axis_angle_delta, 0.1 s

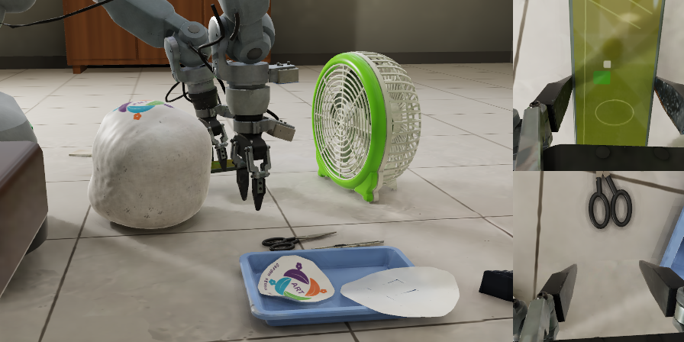R 379 -242 94, 2 -1 -100, -6 -100 1, 62. L 478 142 60, 20 1 -98, 1 -100 -1, 74. Camera -77 -1175 424, 43 86 -26, 89 -45 0

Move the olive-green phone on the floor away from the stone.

right position: 0.0 0.0 0.0; rotation: 0.83 0.38 0.41 0.1; gripper: 6.2
left position: -0.1 1.0 0.4; rotation: -0.94 0.02 -0.34 0.4; gripper: 5.9
